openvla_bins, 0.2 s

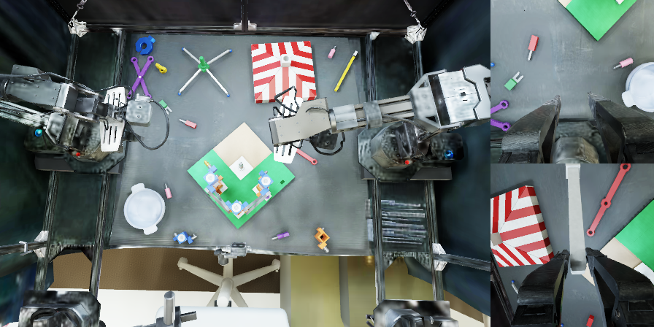R 121 -93 769, 29 -14 95, -16 97 19, 16. L -270 -84 749, 34 18 92, -2 98 -19, 29. Camera 935, 0 -18 -98

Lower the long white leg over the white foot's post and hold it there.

106 136 109 131 99 157 0 128 128 128 128 128 128 123
